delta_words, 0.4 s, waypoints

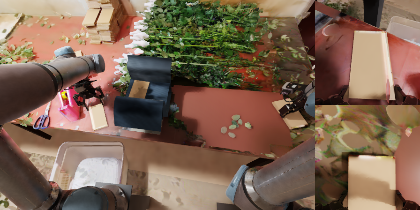R 527 771 342, 0 100 1, -98 1 -21, 78. L -421 773 433, 15 89 -42, -94 0 -35, 78. Camera 781, -10 87 48, 99 11 0

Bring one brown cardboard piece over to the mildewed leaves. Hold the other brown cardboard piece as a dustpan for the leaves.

R left 1 up 22 near 1 tipaway 0 close 40 L up 23 near 1 tipaway 0 close 40
